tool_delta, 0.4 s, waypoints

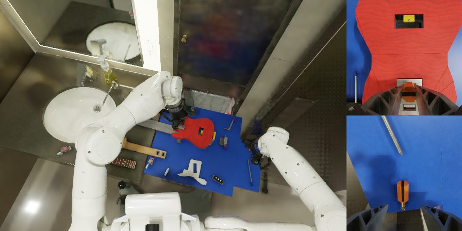R 399 1016 328, 10 97 24, -91 -1 41, 33. L 59 953 435, 25 96 -6, -27 1 -96, 15. Camera 1083, 1 90 44, 100 -1 0

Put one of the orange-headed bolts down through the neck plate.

R500500500500500500501 L498500508500500500485
